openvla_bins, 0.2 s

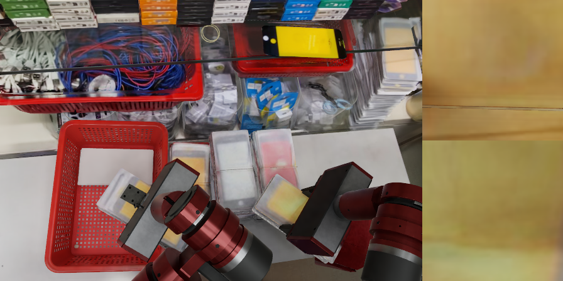R 170 139 680, -24 25 94, -56 76 -34, 74. L -118 124 647, -33 17 93, 49 -81 33, 73. Camera 781, 12 -31 -94

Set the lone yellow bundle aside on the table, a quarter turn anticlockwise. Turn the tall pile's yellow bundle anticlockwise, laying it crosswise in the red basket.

123 134 125 130 122 110 110 119 131 126 130 123 115 104
